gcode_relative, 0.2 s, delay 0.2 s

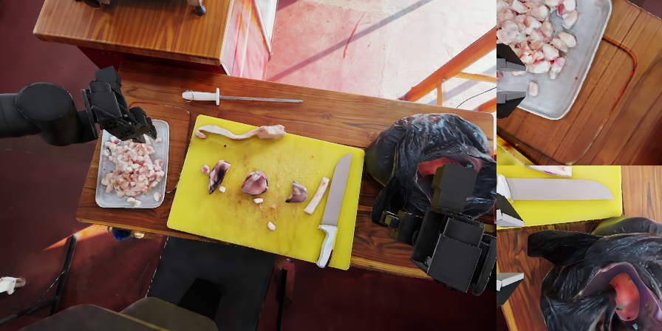R 323 -407 186, 21 -20 -96, -3 -98 19, 54. L 353 277 69, 0 0 -100, 65 -76 0, 25. Camera 240 -70 734, 18 6 -98, 31 -95 0

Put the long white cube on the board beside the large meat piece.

T1 G91 G1 X0.0 Y0.0 Z0.0 A0.0 B0.0 C0.0 S54.3
T2 G91 G1 X1.2 Y9.5 Z-0.3 A0.0 B0.0 C0.0 S24.4
